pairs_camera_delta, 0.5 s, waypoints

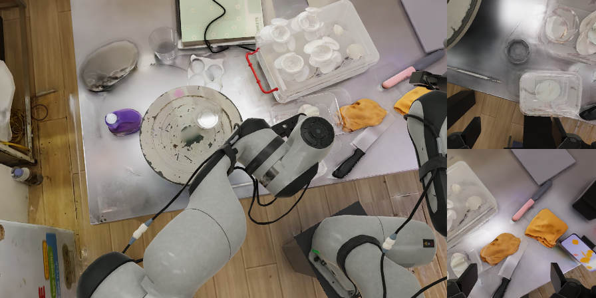R 503 -146 1012, 10 -10 99, 96 28 -7, 89. L 180 54 1159, -1 24 97, 90 -42 11, 90. Camera 1302, 0 -23 -97

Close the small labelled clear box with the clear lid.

done
